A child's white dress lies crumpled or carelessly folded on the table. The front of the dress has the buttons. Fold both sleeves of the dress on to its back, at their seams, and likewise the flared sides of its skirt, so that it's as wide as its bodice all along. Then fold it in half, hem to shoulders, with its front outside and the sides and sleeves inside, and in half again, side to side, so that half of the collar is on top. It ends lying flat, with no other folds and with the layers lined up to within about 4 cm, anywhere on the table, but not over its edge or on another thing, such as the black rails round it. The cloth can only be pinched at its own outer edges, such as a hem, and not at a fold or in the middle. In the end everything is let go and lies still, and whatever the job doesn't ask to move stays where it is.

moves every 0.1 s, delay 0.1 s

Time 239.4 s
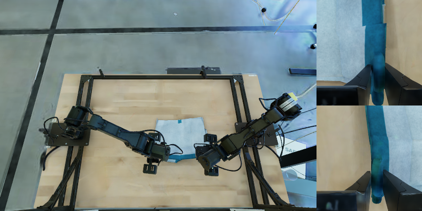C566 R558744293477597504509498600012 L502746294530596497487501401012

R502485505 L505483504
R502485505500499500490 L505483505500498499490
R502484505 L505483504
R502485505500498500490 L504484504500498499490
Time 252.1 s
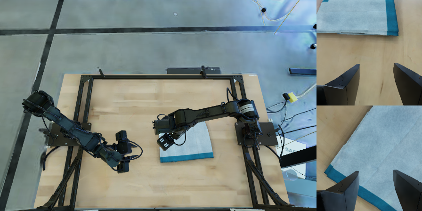C566 R519738316494600497577506563038 L477738298574567511512503401037

R474512540496522496500
R479513538496520496500
R484512534497517497500
R489510527497514498500
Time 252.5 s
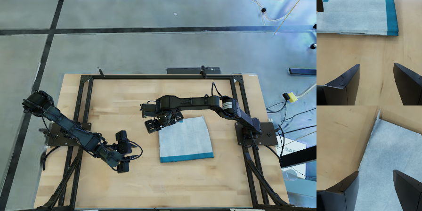C566 R509743332498600494593504537038 L477738298574567511512503401037

R492508520498510499500
R496506512498506499500
R499502505
hold
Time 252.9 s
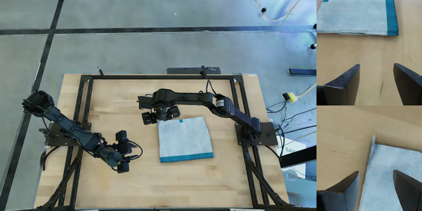C566 R506746339498600492597504525038 L477738298574567511512503401037

hold
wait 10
R498503499
R498506499
R497508499
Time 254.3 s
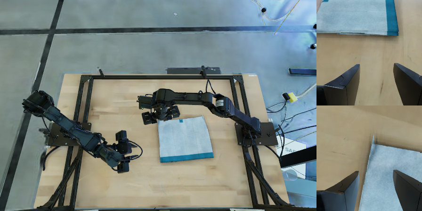C566 R506747339499600491597503525038 L477738298574567511512503401037

R497507500
R498506500500499501500
R498506500
R498504500
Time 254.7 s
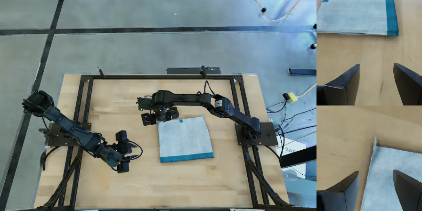C566 R505750339498600491597504525038 L477738298574567511512503401037

R498503500
R499504500
R499504500500500499500
R499503500
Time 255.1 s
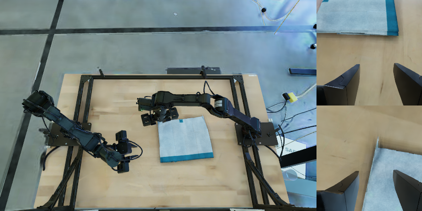C566 R505752339498600491597504525038 L477738298574567511512503401037

R499503499
R499503500
R499504500500499500500
R499503501
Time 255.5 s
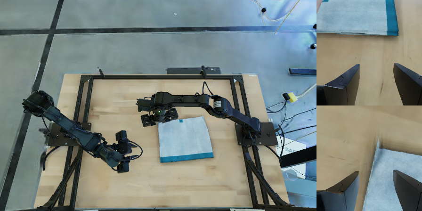C566 R504753339499600491597503526038 L477738298574567511512503401037

R499504500499500499500
R499503500
R499503500
R499503500
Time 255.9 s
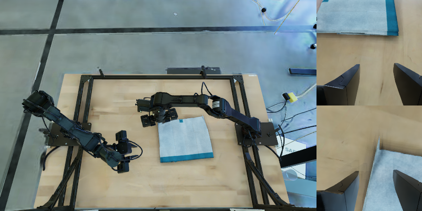C566 R504755339500600490597502526038 L477738298574567511512503401037

R500502501
hold
hold
hold
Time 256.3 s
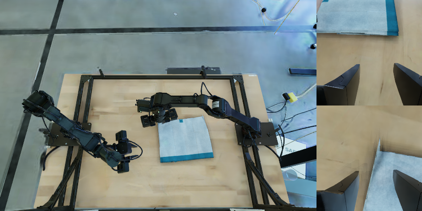C566 R504755339500600490597502526038 L477738298574567511512503401037

R499502500
R499504500500500499500
R500506500
R500505499
R501505500
R500504500
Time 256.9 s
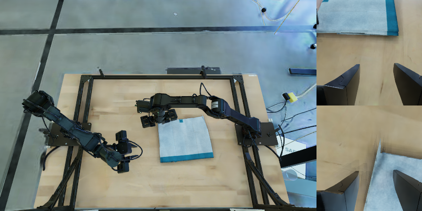C566 R504757339501599490597502526038 L477738298574567511512503401037

R500504501500500499500
R500504500
R500504501
R500505500
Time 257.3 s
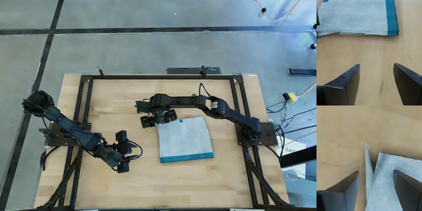C566 R504758339501599490597501526038 L477738298574567511512503401037

R500506501501500499500
R500505500
R502504500500500499487
R504504500500500499487
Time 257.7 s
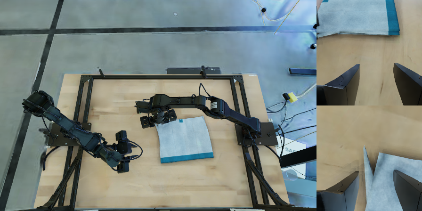C566 R504758339501600490597502526036 L477738298574567511512503401037

R504504501500500499492
R504504500500500499488
R504504500500500499489
R503504500500500499478
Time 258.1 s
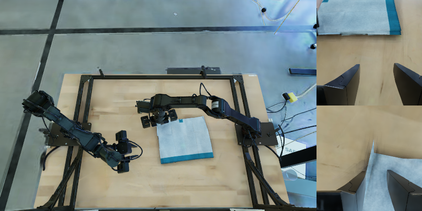C566 R505758339501600490597502526021 L477738298574567511512503401037

R502504499500500499482
R502504500500500498490
R502504500500500498490
R501504500500499499490
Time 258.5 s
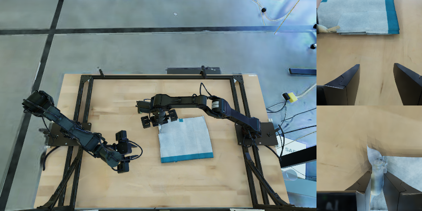C566 R505759339501600490597501526012 L477738298574567511512503401037

R501503500
R501503500
R501503500
R501503500
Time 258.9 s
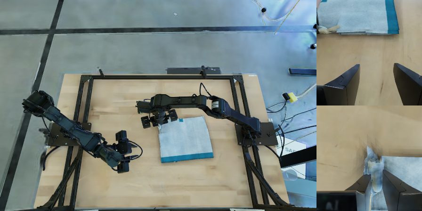C566 R505759339501600490596501526012 L477738298574567511512503401037

R501502500
R501502500
R501503500
R501503500
R501503500
R501502500
R501502500
R501503500
R501503500
R502497500499501500490
R503490500498501501490
R503487500
R501485501498500501490
R500489501
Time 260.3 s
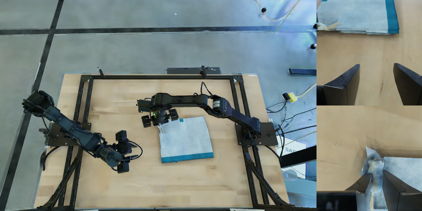C566 R506756339501599489597502526012 L477738298574567511512503401037

R502490500499500501490
R503487500499501502490
R503484501498501503490
R502487501
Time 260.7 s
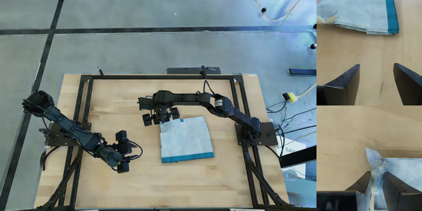C566 R507752339500599487597504525012 L477738298574567511512503401037

R501493501
R500497501
hold
hold
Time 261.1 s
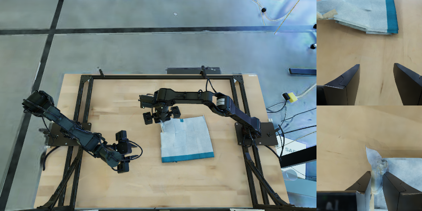C566 R507749339498599486597505525012 L477738298574567511512503401037

hold
hold
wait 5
R502495500499500501490 L505499500
R505490499498500502490 L509500501
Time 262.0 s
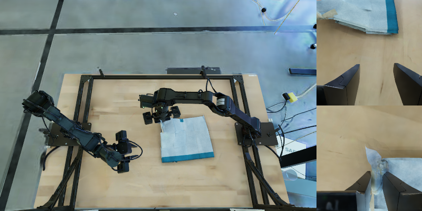C566 R507749339498599485597506525012 L477738298574567511512503401037

R506486500498501502490 L512500501500500499500
R506485500498501502490 L511500500
R506485501497501503490 L511500500
R505487501497501503490 L511500500501500499500
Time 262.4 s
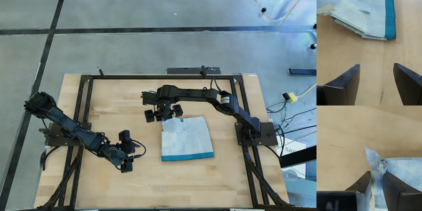C566 R509744339495598483597509523012 L481738299574566511512503401037

R507488501497501503490 L511500501
R508488500498501504490 L511499501
R509488500498501504490 L510500501500501499500
R509488501497501504490 L510500500
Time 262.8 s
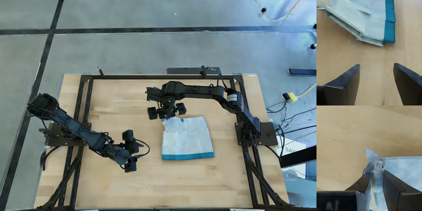C566 R512739339490597479597515522012 L485738299575565512512503401037

R509488501497502504490 L510499500
R509488501497501505490 L509500501500500499500
R510490501497501505490 L510500501
R511491500497502506490 L511500500
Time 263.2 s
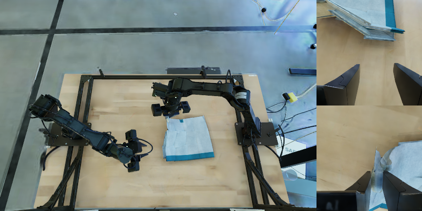C566 R515734340483596475596521519012 L489738299576564511512503401037

R512491500497502506490 L511499500
R511491501498502506490 L511499500500501499500
R512491501498502506490 L511500500
R510494501498502504490 L508500500
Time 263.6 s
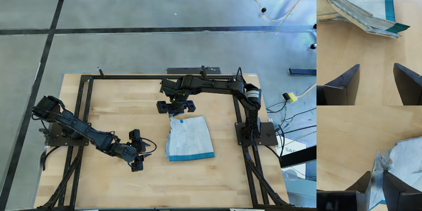C566 R520730340475593473594530516012 L493738300577563510511503401037

R510494501498502505490 L508500501500500499500
R512495500498502505490 L509499501
R513495501498502506490 L509499500
R512495501499501505490 L508500500500500499500
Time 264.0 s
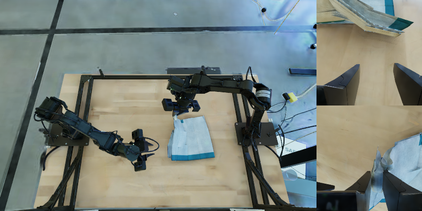C566 R524727341468590471592537512012 L497738300577563510511502401037

R511495500499501505490 L508500500
R509495500499501505490 L507500500
R507497500499501504490 L506499500
R507498501499502503490 L505500500
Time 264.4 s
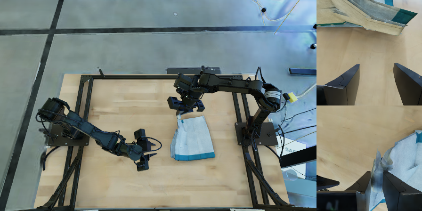C566 R528726341461587470590543510012 L499738300578562510511502401037

R507498501499501503490 L505500500501501499500
R507498500499501503490 L505500500
R506499500499501503490 L504501501
R506500500 L503501500
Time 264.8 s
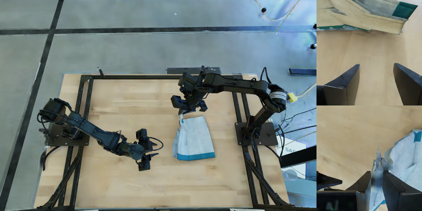C566 R531725341457585470588547508012 L501738300578561510511503401037

R505499500499501502490 L504500500
R505499500499501502490 L504500500
R504499500500501502490 L503500500
R504499499 L502500500
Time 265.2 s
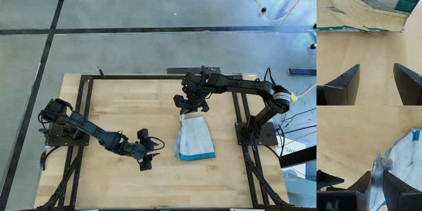C566 R533724341454584470587550506012 L503738301578561510511503401037

R504500500499500502490 L503500500
R504500500 L503500501
R504499500499501502490 L503499501
R503499500 L503499499500500499500
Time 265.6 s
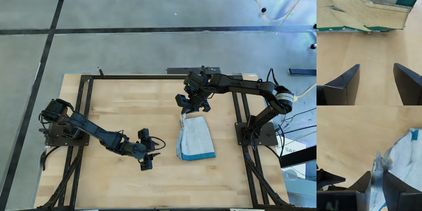C566 R534724342452582470585552506012 L504738301578561510511503401037

R504500500 L503500500
R504500500500500501490 L502500500
R504499500500501502490 L502500500
R503499501 L503500500
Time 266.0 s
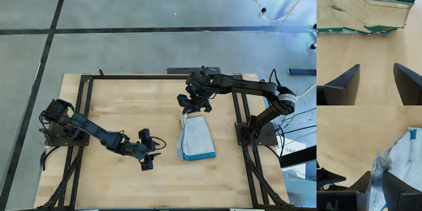C566 R536724342451582470585553505012 L504738301579561510511503401037

R503499500499501502490 L503500500
L502499500
hold
hold
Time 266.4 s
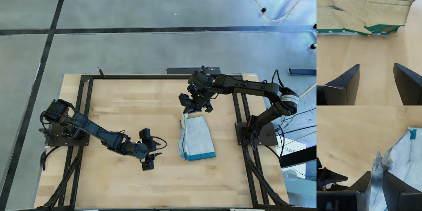C566 R537724342448580470583555504012 L505738301579561510511503401037

hold
hold
hold
hold
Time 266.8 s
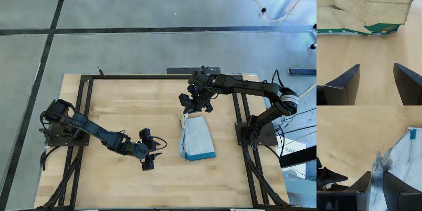C566 R537724342448580470583555504012 L505738301579561510511503401037

hold
hold
hold
hold
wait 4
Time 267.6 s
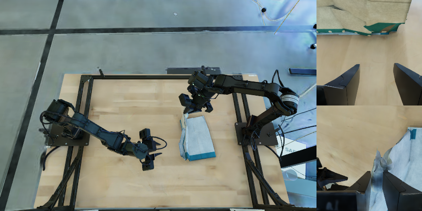C566 R537724342448580470583555504012 L505738301579561510511503401037

hold
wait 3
L505501501
R502501500 L512501502500500499500
R502500500500500501490 L515501502
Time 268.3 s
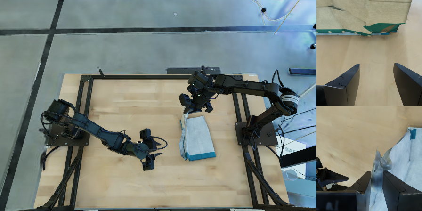C566 R537724342448580470583555504012 L507738301579561510511503401037

R503500501 L515500501
R502500501500500502490 L515500501500500499500
R502500501 L515501500
R502500500 L515500501
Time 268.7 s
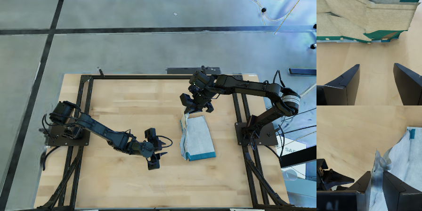C566 R538724342447579470582556504012 L513739302579560510511503401037

R502500500 L510500500
L510500501500500499500
L512501501
L515501501
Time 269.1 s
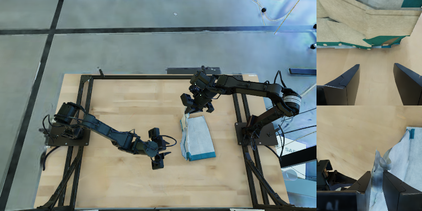C566 R538724342447579470582557504012 L517739302580559510511503401037

L516500501
L515500501500500499500
L515501502
L515501502
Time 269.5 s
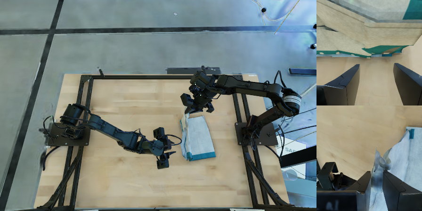C566 R538724342447579470582557504012 L523740303580559510511503401037

L510500500500500499500
R504501501500501503490 L509501500
R509502501500502505490 L513501501500500499500
R512502501500502506490 L515501502500500498500
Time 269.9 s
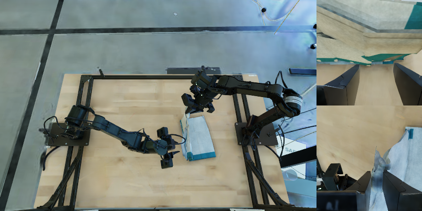C566 R539724342445578470581559503012 L528740303581558510511502401037

R509501501500501505490 L512501501
R509502501500501505490 L512502501
R510504501500501505490 L514501501
R511504501499502506490 L514501500500500499500
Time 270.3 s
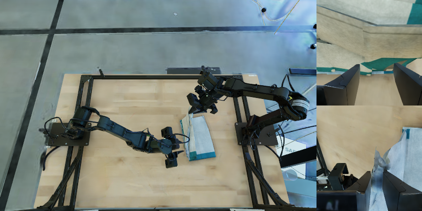C566 R544725342439573471576564501012 L533741304582557510511502401037

R509503501499502505490 L513500501
R508503501500501505490 L511501500
R507503500501501504490 L511500500500500499500
R506503501501501504490 L509501501
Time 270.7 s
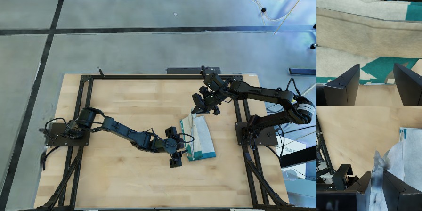C566 R547726343433569472572570499012 L538741304582556511511502401037

R505502501500501503490 L509500501
R505502501500500503490 L508500501500501499500
R505502500 L507501500
R504501500500501502490 L505501500
